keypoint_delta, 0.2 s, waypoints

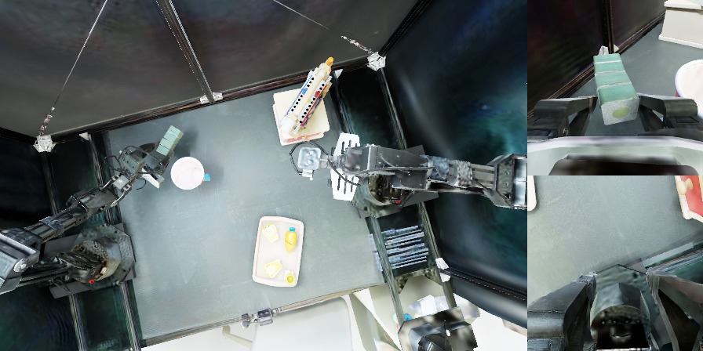R 182 748 80, -10 99 1, 15 0 99, 39. L -311 913 169, 59 38 71, 76 6 -65, 41. Camera 1002, 0 100 9, 100 0 0

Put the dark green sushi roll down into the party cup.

R500500500499500496501500504 L513463491453511533512517477
